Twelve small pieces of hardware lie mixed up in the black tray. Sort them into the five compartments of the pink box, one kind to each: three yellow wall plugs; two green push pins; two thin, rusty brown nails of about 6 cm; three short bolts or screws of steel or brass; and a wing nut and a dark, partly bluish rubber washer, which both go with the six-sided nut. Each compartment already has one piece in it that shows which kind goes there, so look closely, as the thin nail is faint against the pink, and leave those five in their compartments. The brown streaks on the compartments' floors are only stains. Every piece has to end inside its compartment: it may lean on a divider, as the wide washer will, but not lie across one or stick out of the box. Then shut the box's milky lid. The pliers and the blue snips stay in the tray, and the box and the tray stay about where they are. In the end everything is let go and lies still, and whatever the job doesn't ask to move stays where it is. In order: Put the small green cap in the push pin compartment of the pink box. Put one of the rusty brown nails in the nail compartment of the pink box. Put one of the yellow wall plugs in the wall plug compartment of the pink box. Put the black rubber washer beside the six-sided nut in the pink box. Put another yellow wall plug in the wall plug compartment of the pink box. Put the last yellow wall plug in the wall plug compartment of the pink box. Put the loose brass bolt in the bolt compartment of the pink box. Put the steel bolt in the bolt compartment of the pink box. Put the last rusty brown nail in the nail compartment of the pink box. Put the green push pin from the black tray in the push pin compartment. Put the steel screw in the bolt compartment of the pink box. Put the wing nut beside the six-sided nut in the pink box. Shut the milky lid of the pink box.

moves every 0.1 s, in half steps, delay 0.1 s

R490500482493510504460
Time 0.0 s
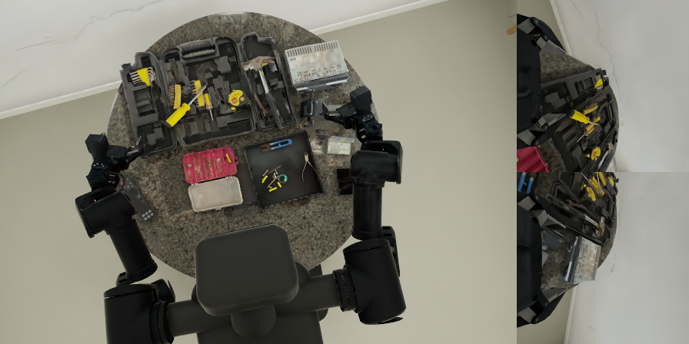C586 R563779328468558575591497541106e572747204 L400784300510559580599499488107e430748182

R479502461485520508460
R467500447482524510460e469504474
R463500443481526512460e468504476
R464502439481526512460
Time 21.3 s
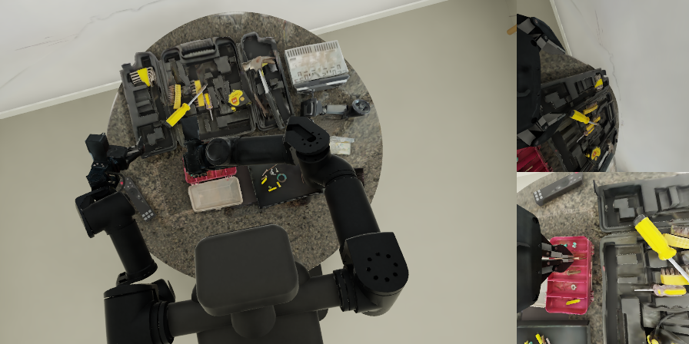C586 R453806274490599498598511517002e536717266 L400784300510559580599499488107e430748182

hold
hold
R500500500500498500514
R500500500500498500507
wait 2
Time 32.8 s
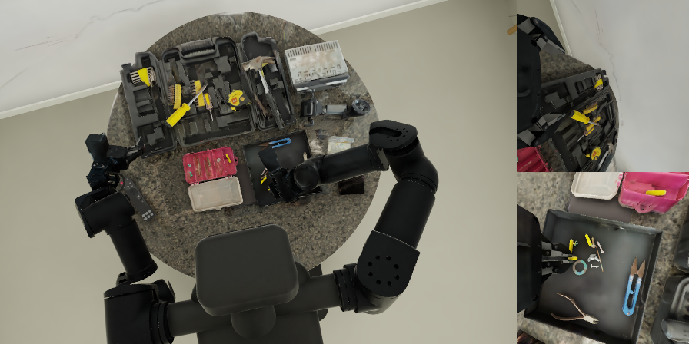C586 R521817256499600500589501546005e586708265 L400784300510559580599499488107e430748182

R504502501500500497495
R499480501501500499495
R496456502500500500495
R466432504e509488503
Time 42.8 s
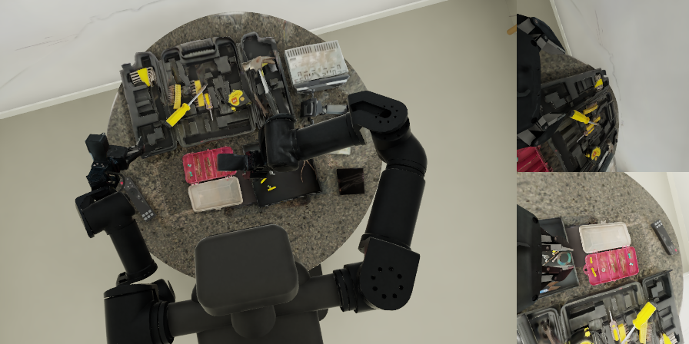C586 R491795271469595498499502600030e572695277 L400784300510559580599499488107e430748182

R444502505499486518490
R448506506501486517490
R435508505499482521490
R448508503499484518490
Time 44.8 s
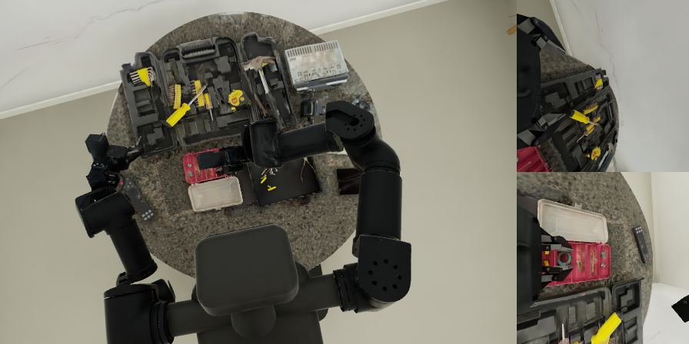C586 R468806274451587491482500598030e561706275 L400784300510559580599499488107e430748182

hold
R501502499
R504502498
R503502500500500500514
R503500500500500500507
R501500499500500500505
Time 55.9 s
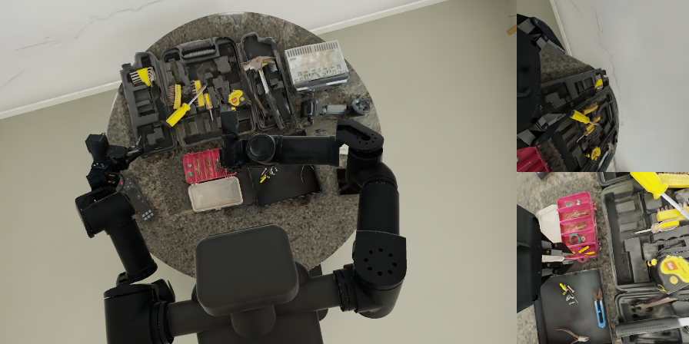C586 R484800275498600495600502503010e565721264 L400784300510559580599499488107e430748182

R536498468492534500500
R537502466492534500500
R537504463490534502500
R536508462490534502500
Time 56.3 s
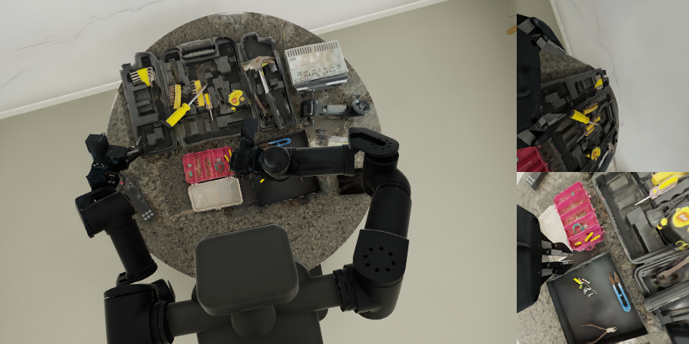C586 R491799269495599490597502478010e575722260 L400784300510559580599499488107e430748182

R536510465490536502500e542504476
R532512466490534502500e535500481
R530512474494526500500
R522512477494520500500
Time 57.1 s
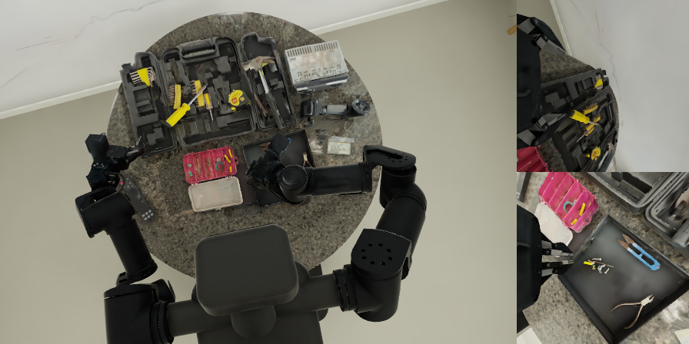C586 R500803259489598484584500445010e586725252 L400784300510559580599499488107e430748182

R510506493497510500500e510494501
R510506490499510501500e509492503
R508504497500506500500
R506502497
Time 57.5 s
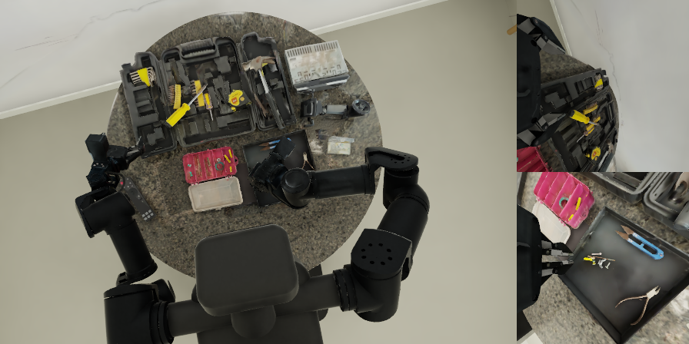C586 R502805257488598484580500440010e587725251 L400784300510559580599499488107e430748182

hold
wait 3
R504514507497500503505
R507530513496500504505
R509544514496502502500
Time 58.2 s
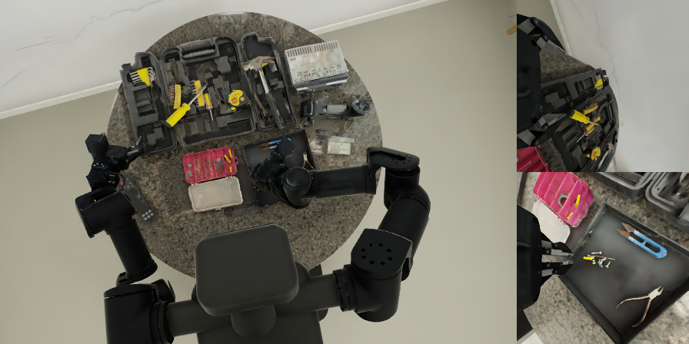C586 R502807258486597482580500440012e588724251 L400784300510559580599499488107e430748182

R503548506
R500538500
R500528497
R500516497
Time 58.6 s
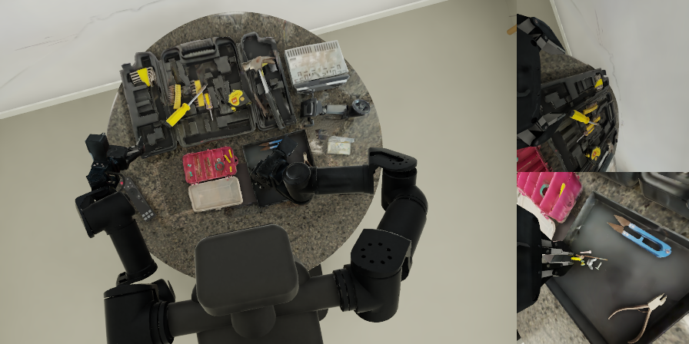C586 R503815259486597481579500439014e587726250 L400784300510559580599499488107e430748182

R498510496
R498504496499500501485
R498502496499500501485
R500502500500500500493
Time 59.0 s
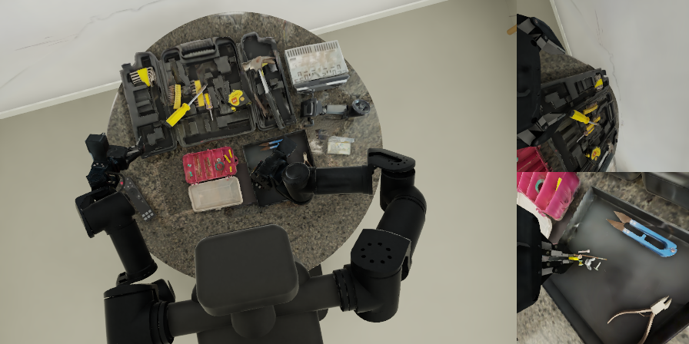C586 R503816259485597481579500439006e586726250 L400784300510559580599499488107e430748182

hold
R496476502
R492450500
R472430507514488494496
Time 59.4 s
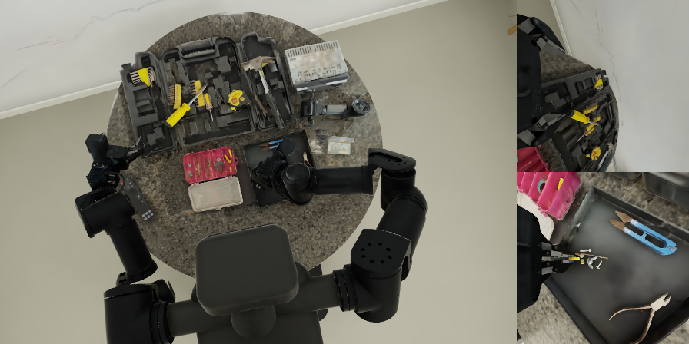C586 R503813258486597480579499439004e585726251 L400784300510559580599499488107e430748182

R459426511525480485496
R441426505526474486496e438498540
R438430505526474486496e426490546
R460458501515486492496
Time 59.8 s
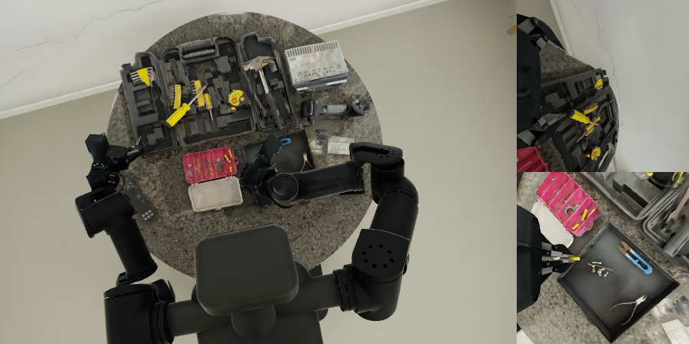C586 R496800260498600495586499449004e579725256 L400784300510559580599499488107e430748182

R480482501506494500496
hold
hold
hold
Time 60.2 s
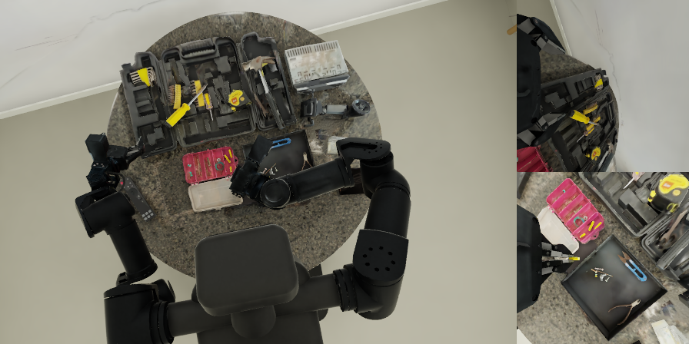C586 R492796260500600500588500453004e574724260 L400784300510559580599499488107e430748182

R485500510500486500496
R472502521500472500496
R466500534503466500496
R464500535503466500496e465460544
R466502534501468501496e459456544
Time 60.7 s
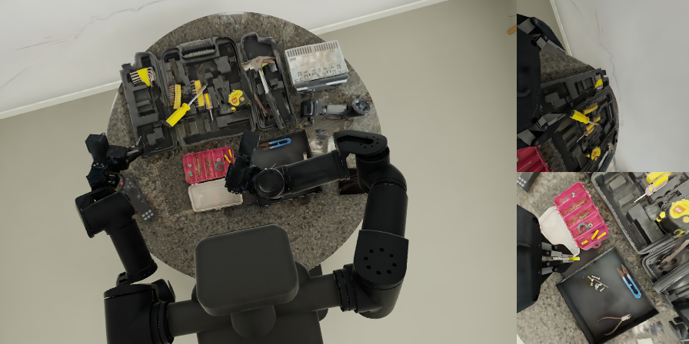C586 R487797263500600499596500471004e570721264 L400784300510559580599499488107e430748182

R466500539503466500496
R470510535503466500496
R471516528503470500496
R484512517501482499496
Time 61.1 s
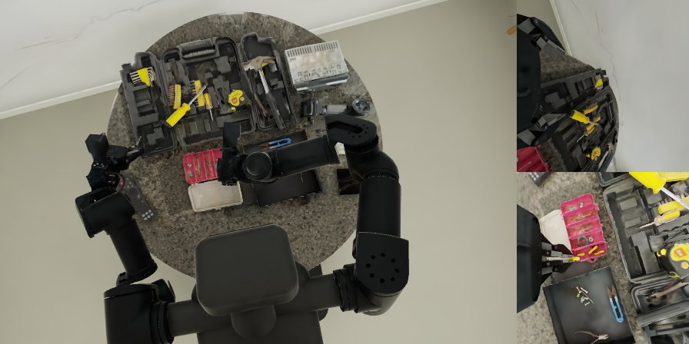C586 R481799269500600499600500496004e562714270 L400784300510559580599499488107e430748182

R490514510500490500496
R495518506500492500496
R497520503500494500496
R496516502500494500496
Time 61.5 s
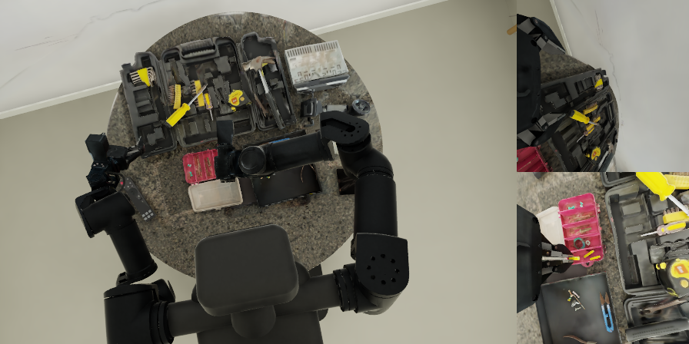C586 R479802271500600500600500504004e558713271 L400784300510559580599499488107e430748182

R496516502e487496505
R496514502500494500496
R497514503501494501496
R499510504
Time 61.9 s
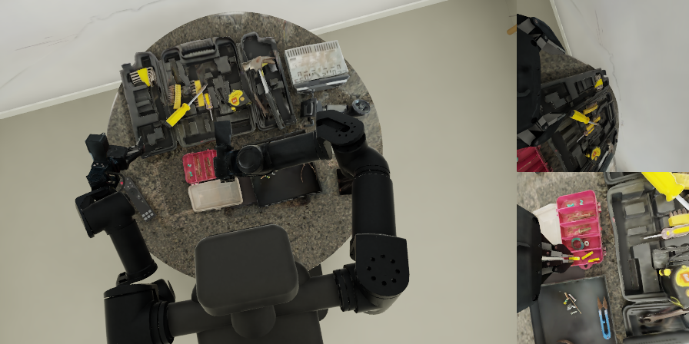C586 R479805271500600500600500508004e556713271 L400784300510559580599499488107e430748182

R500504500
hold
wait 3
R499502499499498499514
R499500499499498499507
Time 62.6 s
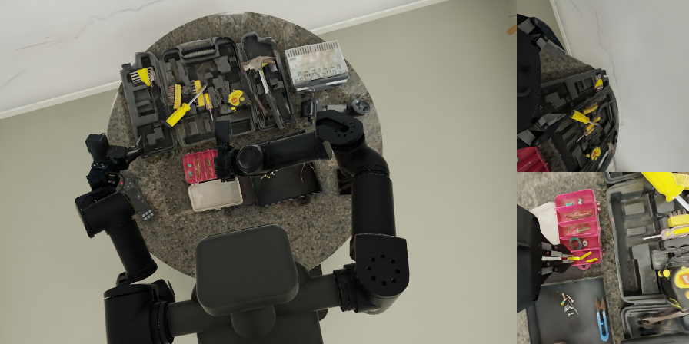C586 R479806272500600500600500509005e556713271 L400784300510559580599499488107e430748182

hold
hold
R507482498500510500500
R513466495500518500500
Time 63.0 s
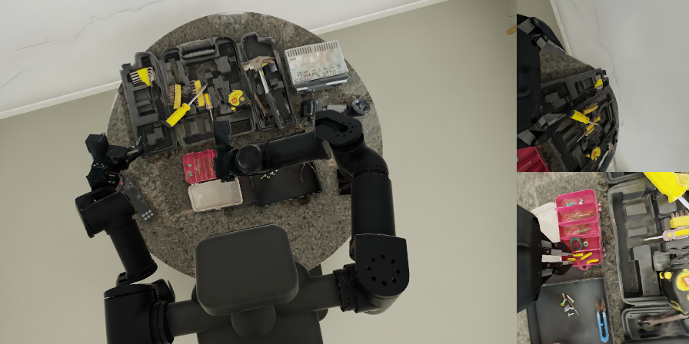C586 R479805271500600500600500508011e556713271 L400784300510559580599499488107e430748182

R522466488500528500504
R529476484500536500500
R536488476499538501500
R537494475499538501500
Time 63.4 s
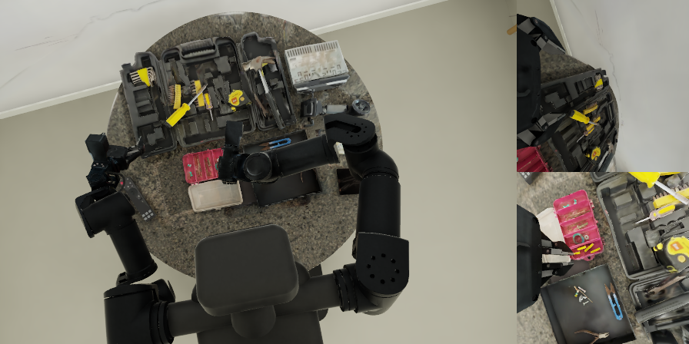C586 R483799270500600501599500485014e563714270 L400784300510559580599499488107e430748182

R540502475497538500500
R539506473497536500500
R539510476497536500500
R537514475497538500500e522514482
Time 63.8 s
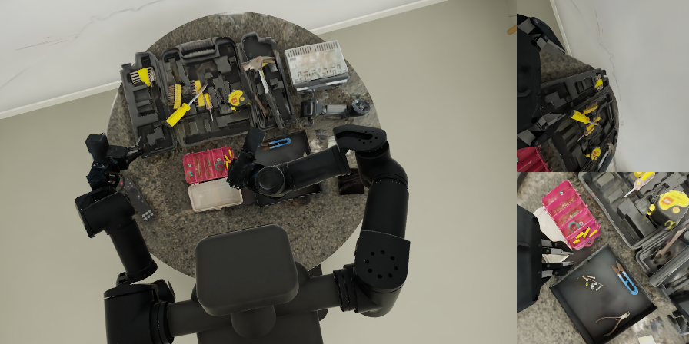C586 R492799266500600501590500456014e571719265 L400784300510559580599499488107e430748182

R535518478497536500500e517512485
R529518481499528499500
R524514484499522499500
R517514485499518501500
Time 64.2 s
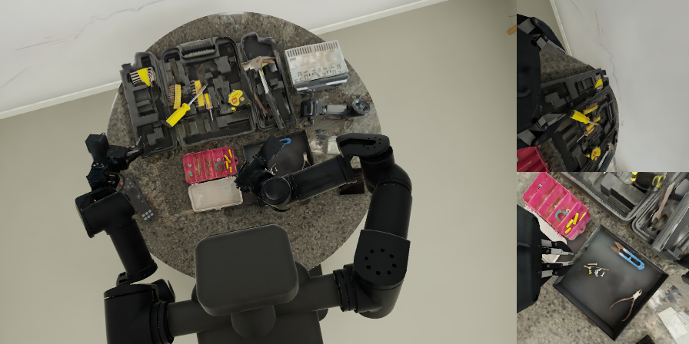C586 R498802263500600500579500438014e574721262 L400784300510559580599499488107e430748182

R512512490499514501500
R511512491500512500500e500502497
R508510494500510500500e499502499
R508508494500508500500
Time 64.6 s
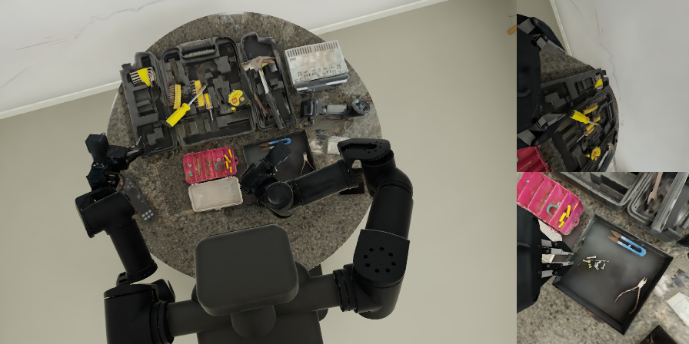C586 R500804261500600500572500430014e575723260 L400784300510559580599499488107e430748182

R507510496500510500500
R507508496500508500500
R501504499
hold
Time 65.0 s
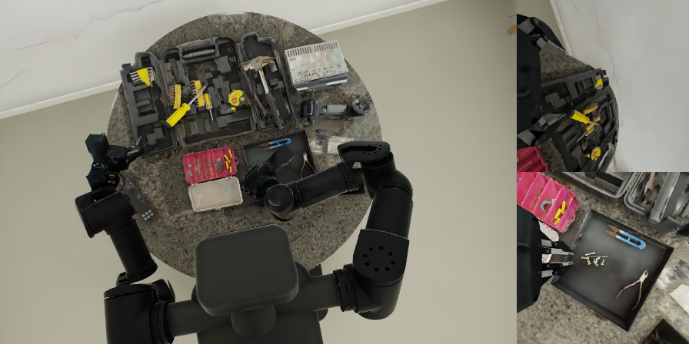C586 R502806260500600500568500426014e576724258 L400784300510559580599499488107e430748182

hold
hold
R504514507500504500500
R509528514500506500500
R510542510499508499500
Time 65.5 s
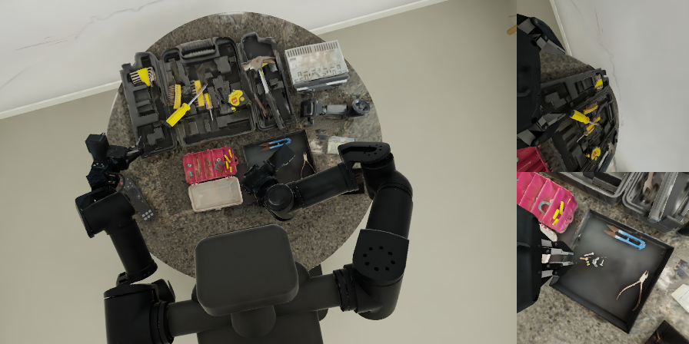C586 R502807261500600500567500425014e576725258 L400784300510559580599499488107e430748182

R507548504499506499500
R501540496
R500528494
R500516497
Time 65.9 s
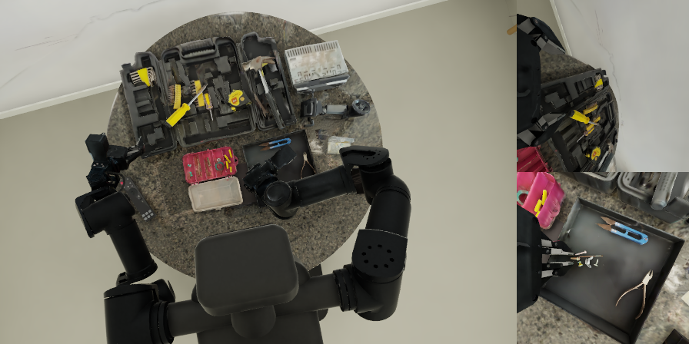C586 R503815263500600500564500423015e575727255 L400784300510559580599499488107e430748182

R499510499
R499504499499500501485
R499502499499500501485
R501500499500500500492
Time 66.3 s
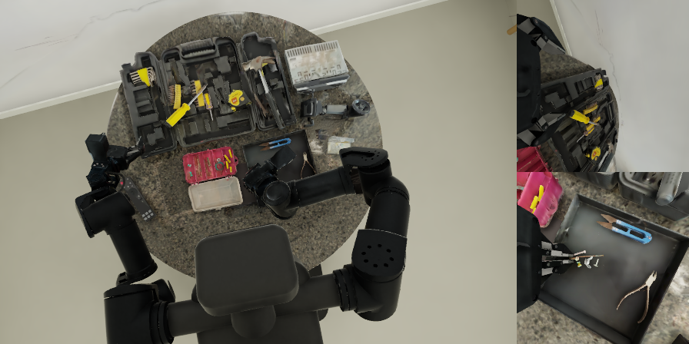C586 R503817262500600500564500423005e575728254 L400784300510559580599499488107e430748182

hold
R496476499
R492450500
R473430505501482501498
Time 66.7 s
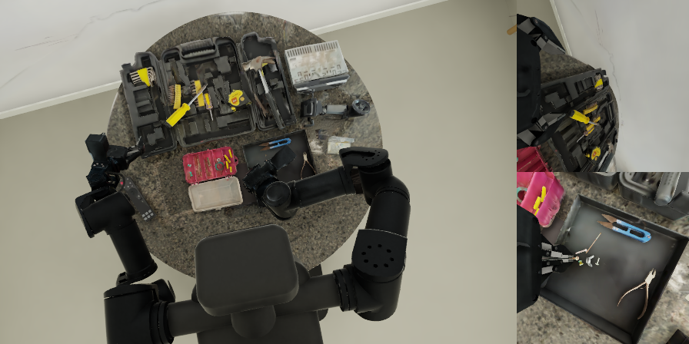C586 R503814262500600499564499423002e575727256 L400784300510559580599499488107e430748182

R462424508501466501498
R449424513501460501498
R442426515504460501498
R462454511504476501498
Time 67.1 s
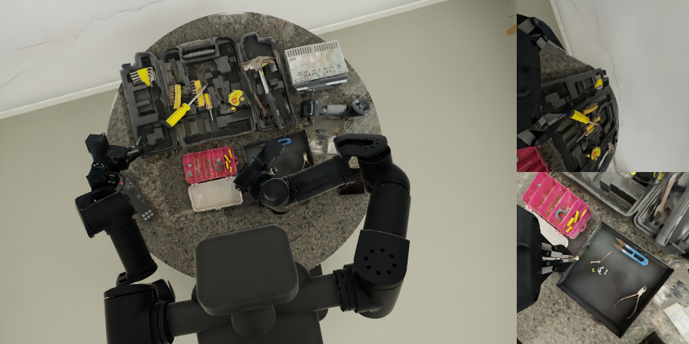C586 R495800262500600498579499439002e573721263 L400784300510559580599499488107e430748182

R485482508501492501498
hold
hold
hold
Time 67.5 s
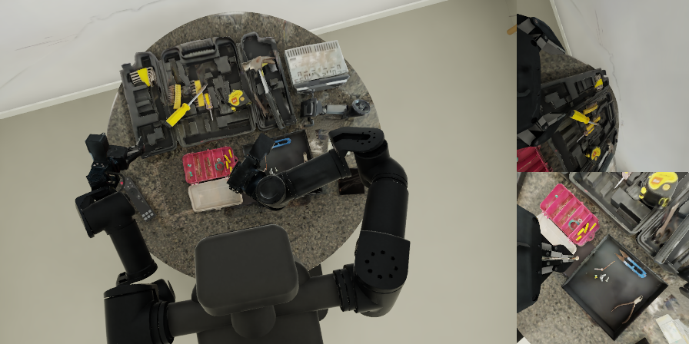C586 R492796263500600499583500445002e569718266 L400784300510559580599499488107e430748182

hold
R477500504501486499498
R453502506501472499498
R437500506501464501498
R435500508501462501498
R434502509500462500498e436474522
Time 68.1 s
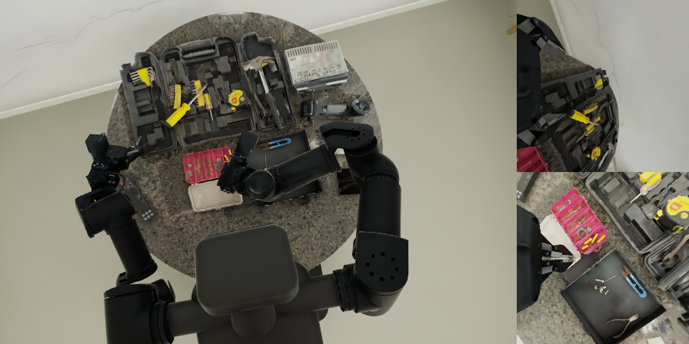C586 R483797263500600499593500463002e562716269 L400784300510559580599499488107e430748182

R434502509501462499498e431474521
R437504512504464501498
R444510507501470501498
R461510504501478499498
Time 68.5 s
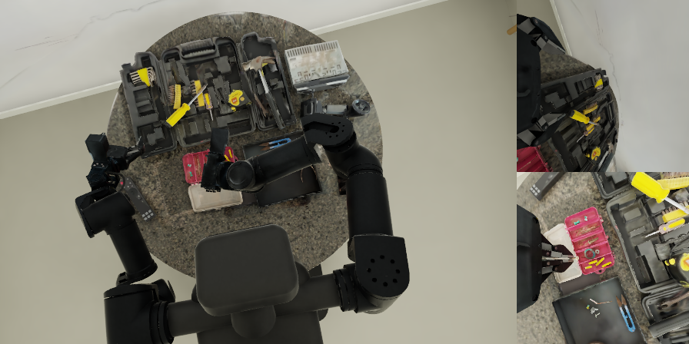C586 R470798264500600499599500488002e550712271 L400784300510559580599499488107e430748182

R473514505503486500498
R482520502500490500498
R489522500500494500498
R490520496
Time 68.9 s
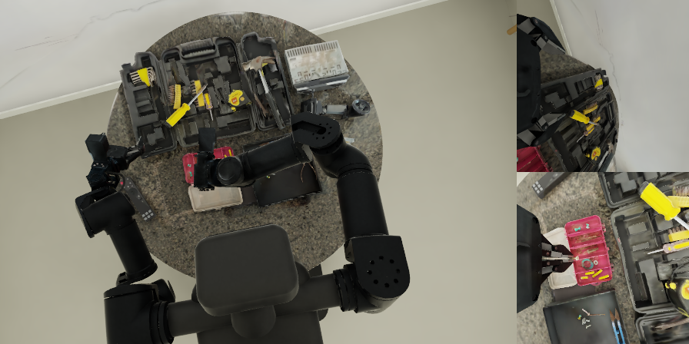C586 R465801266500600500600500498002e544712271 L400784300510559580599499488107e430748182

R491518495500496500498
R493516496500494500498
R491514497e494518486
R491514497500496500498e495522485
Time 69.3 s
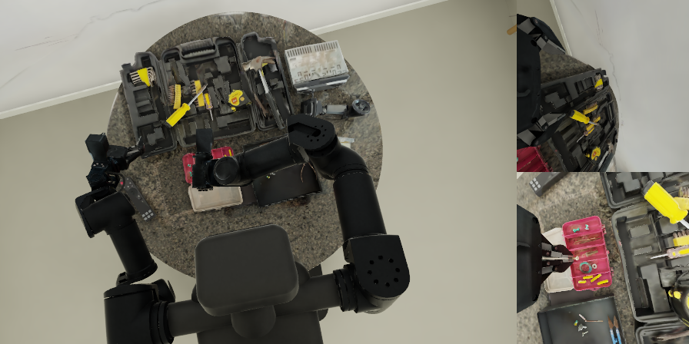C586 R464804266500600501600500501002e542713270 L400784300510559580599499488107e430748182

R493512493
R497506494
R497502497
R497500497
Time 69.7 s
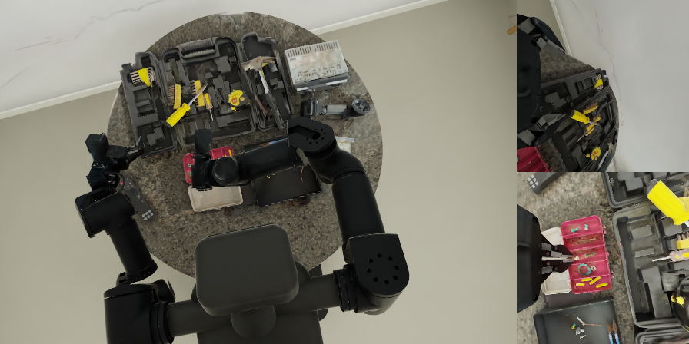C586 R463805266500600500600500502002e541715268 L400784300510559580599499488107e430748182

R497500497
R498500496
R498500496
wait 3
R499500499500498500514
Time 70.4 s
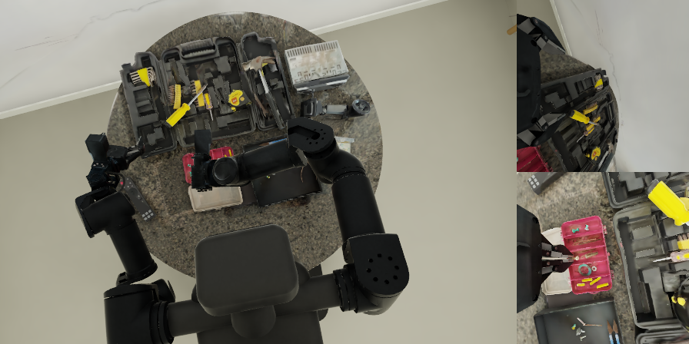C586 R463805265500600500600500502002e541715268 L400784300510559580599499488107e430748182

R500500500500498500507
hold
hold
R519480504500508500500
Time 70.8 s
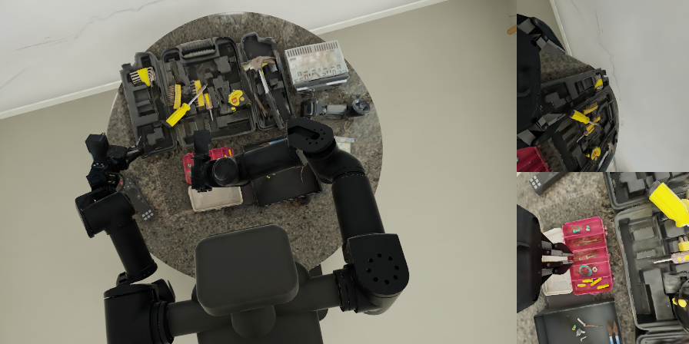C586 R462805265500600500600500503009e542715269 L400784300510559580599499488107e430748182

R535460503500514500500
R554464504500522500505
R567478505500528500505e576510498
R564490499499524499500e566512494
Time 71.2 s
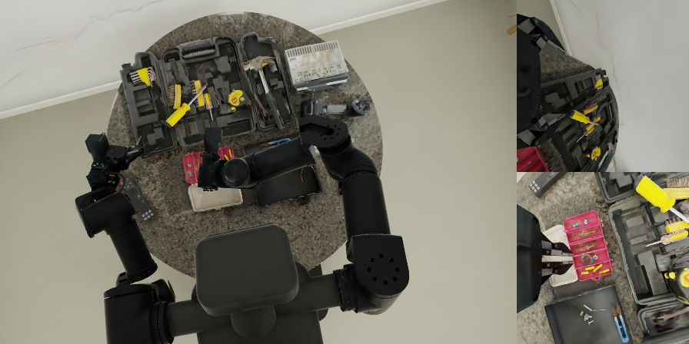C586 R470799266500600501600500490011e550715270 L400784300510559580599499488107e430748182

R563500494497524500500
R568502498499528501500
R565506498497524500500
R564510497497524500500
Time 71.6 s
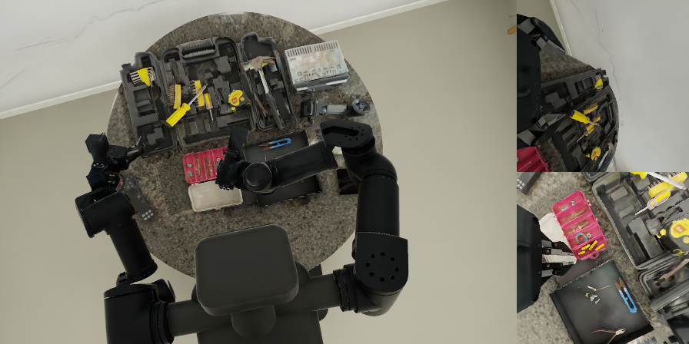C586 R483799266500600500596500472013e564716268 L400784300510559580599499488107e430748182

R561514500500526500500
R558516497499524499500e545500487
R535510495497514500500e524494498
R528510496500510500500
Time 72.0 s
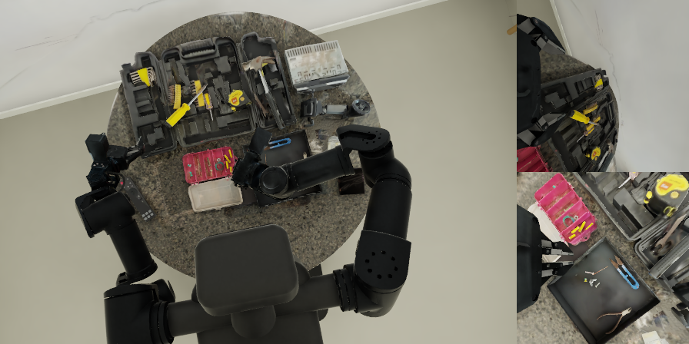C586 R494801266500600500590500457013e573717265 L400784300510559580599499488107e430748182

R527512501500510500500
R528514496499510499500
R524512498499508499500
R517510497500506500500
